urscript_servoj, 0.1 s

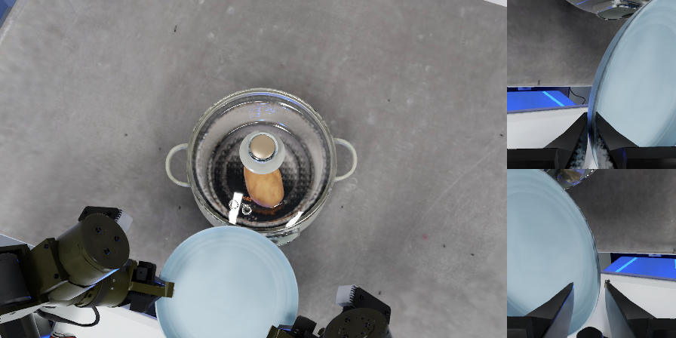R joints 46 60 58 -59 -16 58, 145 -92 180, 8 51 -86, -15 -84 -52, 24. L joints -46 60 56 -57 15 -59, 146 94 175, 10 -50 -86, 15 -84 51, 4. Camera 193 -23 812, 24 8 -97, 32 -95 0
servoj([0.7969, 1.0541, 1.0056, -1.0213, -0.2830, 1.0205]) # right
rq_move(186) # right
servoj([-0.7977, 1.0510, 0.9806, -0.9984, 0.2588, -1.0279]) # left
rq_move(242) # left

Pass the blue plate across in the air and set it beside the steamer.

servoj([0.8014, 1.0568, 1.0051, -1.0200, -0.2798, 1.0242]) # right
rq_move(177) # right
servoj([-0.7950, 1.0455, 0.9761, -0.9942, 0.2812, -1.0277]) # left
rq_move(255) # left
